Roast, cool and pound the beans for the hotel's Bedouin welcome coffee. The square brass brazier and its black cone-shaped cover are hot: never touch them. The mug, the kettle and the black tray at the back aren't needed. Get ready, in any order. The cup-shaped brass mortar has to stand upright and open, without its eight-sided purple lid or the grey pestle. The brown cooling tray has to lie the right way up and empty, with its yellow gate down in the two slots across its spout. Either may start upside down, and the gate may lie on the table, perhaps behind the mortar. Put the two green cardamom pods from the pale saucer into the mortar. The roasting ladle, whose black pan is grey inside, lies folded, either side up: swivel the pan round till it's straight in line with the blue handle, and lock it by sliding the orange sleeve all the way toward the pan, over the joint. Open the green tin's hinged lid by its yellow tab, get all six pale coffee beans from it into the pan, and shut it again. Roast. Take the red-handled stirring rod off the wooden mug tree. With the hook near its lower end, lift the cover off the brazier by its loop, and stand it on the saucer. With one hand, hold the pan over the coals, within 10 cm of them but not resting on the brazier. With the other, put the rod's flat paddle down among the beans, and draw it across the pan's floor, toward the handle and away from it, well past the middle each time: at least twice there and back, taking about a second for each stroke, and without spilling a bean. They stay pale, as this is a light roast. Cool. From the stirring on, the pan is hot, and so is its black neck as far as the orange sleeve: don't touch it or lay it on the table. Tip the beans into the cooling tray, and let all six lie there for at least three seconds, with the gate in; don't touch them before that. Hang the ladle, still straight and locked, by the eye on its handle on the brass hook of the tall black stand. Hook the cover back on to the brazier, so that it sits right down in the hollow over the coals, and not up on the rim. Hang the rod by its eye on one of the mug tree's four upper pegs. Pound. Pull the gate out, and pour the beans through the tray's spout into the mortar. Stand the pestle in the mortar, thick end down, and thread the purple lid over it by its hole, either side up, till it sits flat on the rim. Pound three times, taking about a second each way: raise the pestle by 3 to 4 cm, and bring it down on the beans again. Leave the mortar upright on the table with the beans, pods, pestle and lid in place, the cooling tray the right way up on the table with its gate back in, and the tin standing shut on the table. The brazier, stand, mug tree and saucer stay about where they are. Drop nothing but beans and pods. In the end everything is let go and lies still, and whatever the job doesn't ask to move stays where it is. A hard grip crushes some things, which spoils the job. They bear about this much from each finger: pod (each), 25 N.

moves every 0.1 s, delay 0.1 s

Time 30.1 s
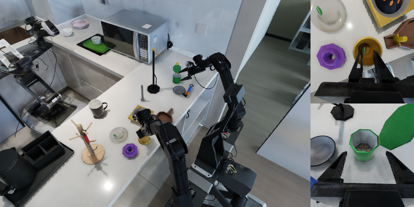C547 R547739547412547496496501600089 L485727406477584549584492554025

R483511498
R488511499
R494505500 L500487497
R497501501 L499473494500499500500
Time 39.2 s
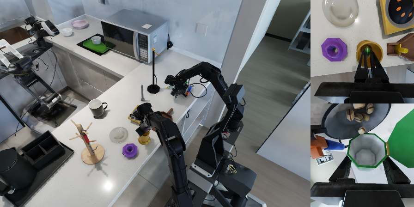C547 R552733522526554580421465550063 L484727407469588536569495572010

R498504496507500492490 L505502499
R499503497504500495490 L500496501
R500503499 L499495502
L499495502
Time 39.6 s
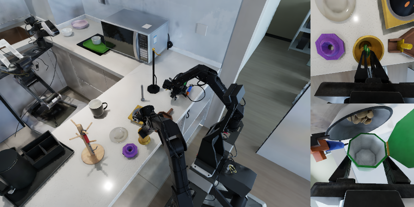C547 R551733521529548583418467547063 L485729406470589535570495571010

R502501500 L499495502
R504500502495500502490 L500496501
R505500504491500506490 L500497501
R507497507488501510490
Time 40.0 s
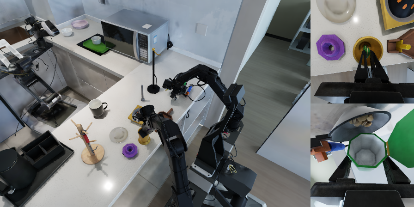C547 R550734521525554580419466549063 L485728406469588536570495571010

R508497508486501512490
R508498507485501512490
R508497506486501512490
R508497506486501512490
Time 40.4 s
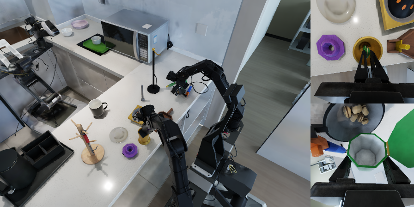C547 R551733523514573566426463556063 L485727406469588537570495571010

R508497506485501512490
R508496506485501512490
R506496506485501512490
R504495507486502514490
